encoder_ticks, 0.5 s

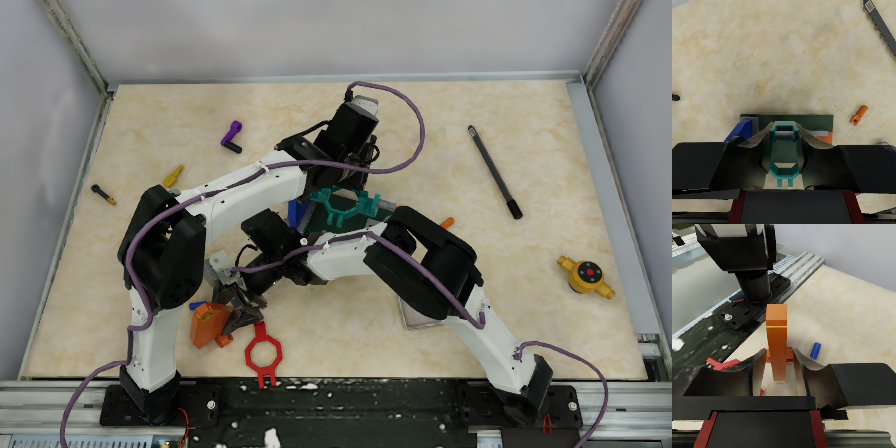R joints 60 131 80 15 -63 -34, 139 212 53, -58 78 -25, 80 60 1, 41. L joints -43 117 95 -27 -17 -18, 409 -29 120, 66 -23 -71, -33 -94 0, 32. Camera -167 -35 953, 49 4 -87, 1 -100 -4
2732,3536,2963,2219,1335,1666,41,1553,3380,3134,1741,1851,1842,32

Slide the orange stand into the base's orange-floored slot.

2730,3539,2962,2222,1335,1676,40,1553,3381,3136,1741,1854,1842,0
